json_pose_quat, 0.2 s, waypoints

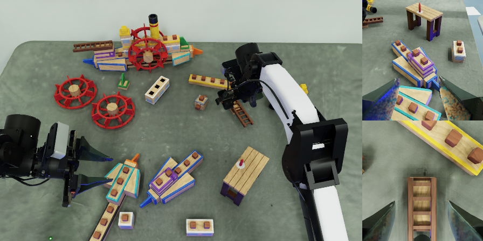R 569 -175 22, 29 13 -95, 39 -92 -1, 58. L 276 152 147, 12 -87 -47, -99 -14 0, 45. Camera 5 -8 708, 58 0 -81, 1 -100 0
{"right": {"position": [0.569, -0.175, 0.022], "rotation": [0.035, -0.967, -0.197, -0.158], "gripper": 0.058}, "left": {"position": [0.276, 0.152, 0.147], "rotation": [0.337, 0.647, -0.562, 0.389], "gripper": 0.045}}

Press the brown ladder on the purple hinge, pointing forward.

{"right": {"position": [0.572, -0.174, 0.017], "rotation": [0.036, -0.966, -0.198, -0.164]}, "left": {"rotation": [0.336, 0.652, -0.560, 0.386], "gripper": 0.046}}
